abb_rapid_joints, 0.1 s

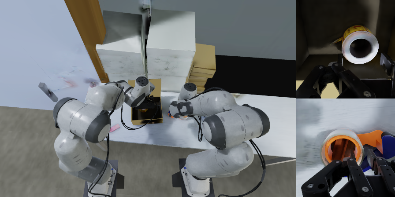R joints 0 2 11 -155 -1 156 24, 398 -233 58, 0 0 -100, 21 98 0, 27. L joints -20 11 -12 -136 12 151 -42, 455 33 91, 10 1 -99, -4 100 0, 67. Camera -94 10 1211, 46 -1 -89, -1 -100 0
T_ROB_R: MoveAbsJ [-0.5,1.7,10.5,-155.4,-0.6,156.3,23.8], vmax, fine, tool0;
T_ROB_R: g_MoveTo 27.4;
T_ROB_L: MoveAbsJ [-19.8,11.3,-11.6,-136.0,11.6,151.4,-42.4], vmax, fine, tool0;
T_ROB_L: g_MoveTo 66.9;

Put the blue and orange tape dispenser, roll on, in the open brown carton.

T_ROB_R: MoveAbsJ [-0.6,4.2,10.4,-155.3,-2.0,158.8,24.8], vmax, fine, tool0;
T_ROB_R: g_MoveTo 27.2;
T_ROB_L: MoveAbsJ [-19.0,7.6,-12.5,-135.9,8.8,147.4,-39.4], vmax, fine, tool0;
T_ROB_L: g_MoveTo 64.4;
